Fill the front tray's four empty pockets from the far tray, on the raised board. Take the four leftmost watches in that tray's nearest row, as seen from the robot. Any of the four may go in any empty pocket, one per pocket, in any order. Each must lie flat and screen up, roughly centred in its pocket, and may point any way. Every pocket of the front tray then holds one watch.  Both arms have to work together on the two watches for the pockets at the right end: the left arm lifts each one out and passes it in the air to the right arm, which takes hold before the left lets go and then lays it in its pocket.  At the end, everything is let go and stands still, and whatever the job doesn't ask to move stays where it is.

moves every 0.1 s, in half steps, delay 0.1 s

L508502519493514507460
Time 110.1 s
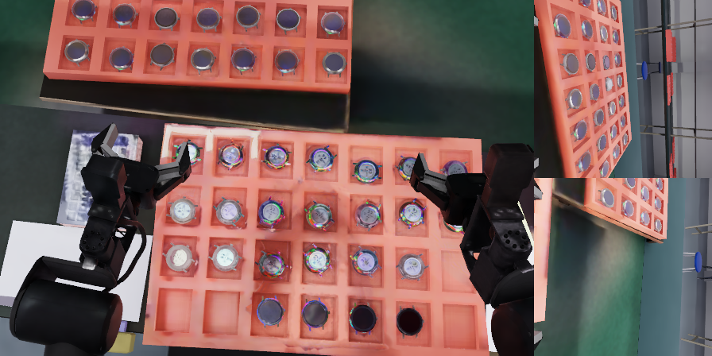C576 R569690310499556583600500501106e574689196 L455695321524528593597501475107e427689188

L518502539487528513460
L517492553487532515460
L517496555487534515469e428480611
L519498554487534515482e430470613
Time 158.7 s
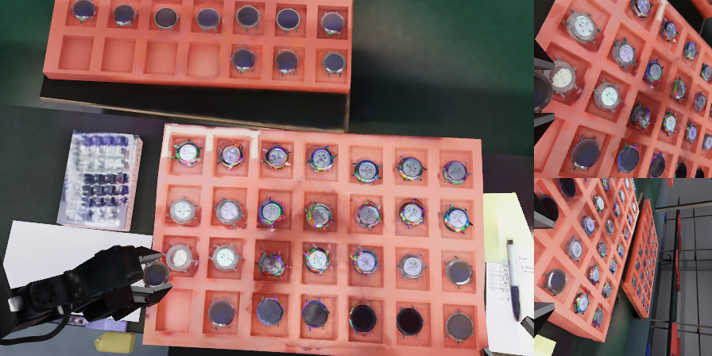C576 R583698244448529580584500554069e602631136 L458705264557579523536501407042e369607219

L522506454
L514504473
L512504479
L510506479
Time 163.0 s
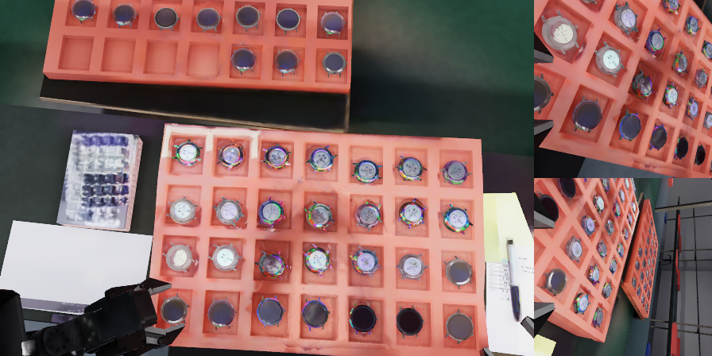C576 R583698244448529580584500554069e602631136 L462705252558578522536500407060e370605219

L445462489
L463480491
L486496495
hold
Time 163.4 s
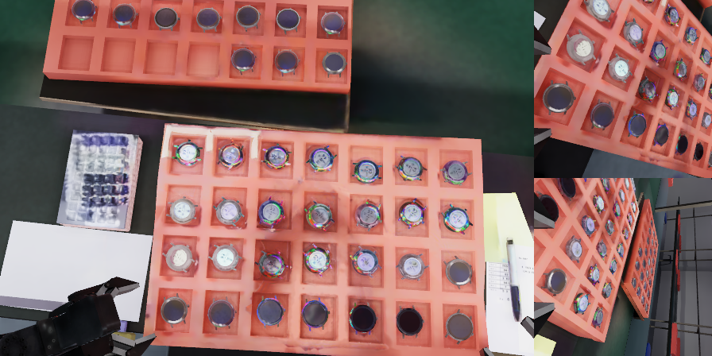C576 R583698244448529580584500554069e602631136 L454699250557579522536500407069e374588216

hold
hold
hold
hold
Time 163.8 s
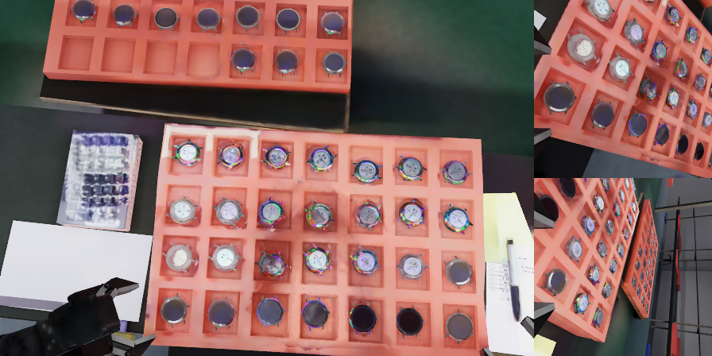C576 R583698244448529580584500554069e602631136 L454700250557579522536500407069e374588216

hold
hold
hold
hold
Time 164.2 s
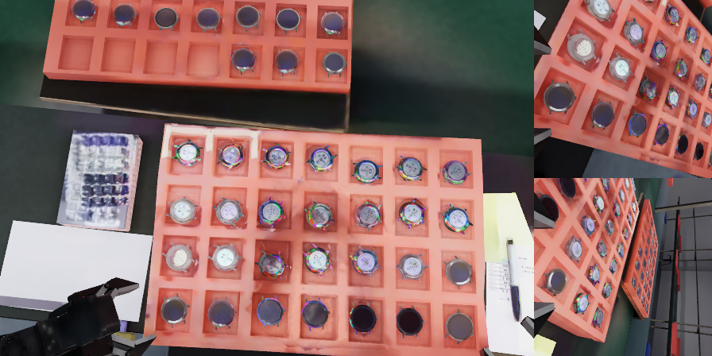C576 R583698244448529580584500554069e602631136 L454699250557579522536500407069e374588216

hold
hold
hold
hold
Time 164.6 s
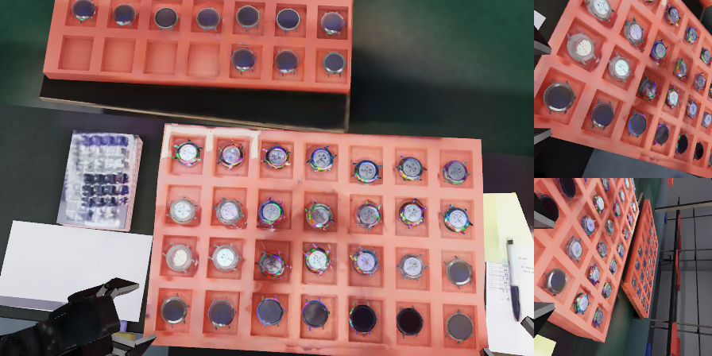C576 R583698244448529580584500554069e602631136 L454699250557579522536500407069e374588216

done
